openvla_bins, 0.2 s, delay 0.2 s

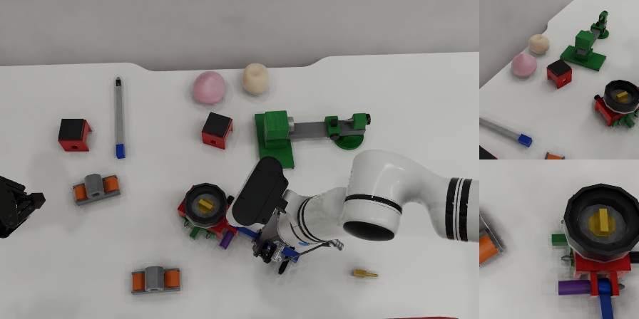R 35 129 789, -32 27 91, 46 -80 39, 10. L -274 56 650, 57 2 82, 53 76 -38, 0. Camera 796, 0 -45 -90

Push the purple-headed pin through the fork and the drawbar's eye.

122 120 133 131 116 117 0 128 128 128 128 128 128 0
